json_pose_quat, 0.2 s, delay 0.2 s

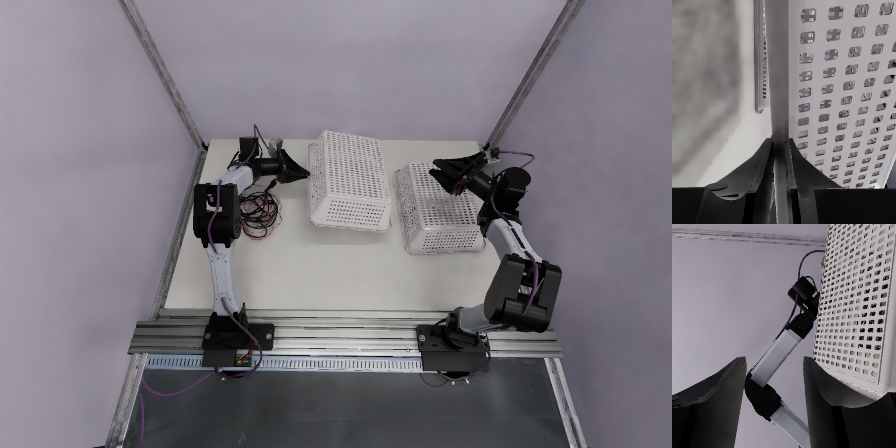R 390 -241 307, 74 68 2, 6 -3 -100, 40. L 501 135 140, 30 -92 -26, 9 -25 96, 8. Camera -174 28 972, 50 0 -87, 1 -100 0
{"right": {"position": [0.390, -0.241, 0.307], "rotation": [0.645, -0.649, 0.262, -0.307], "gripper": 0.040}, "left": {"position": [0.501, 0.135, 0.140], "rotation": [0.600, 0.784, 0.129, 0.093], "gripper": 0.008}}

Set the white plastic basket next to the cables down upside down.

{"right": {"position": [0.382, -0.274, 0.326], "rotation": [0.528, -0.632, 0.343, -0.452]}, "left": {"position": [0.486, 0.140, 0.118], "rotation": [0.587, 0.802, 0.073, 0.086], "gripper": 0.000}}
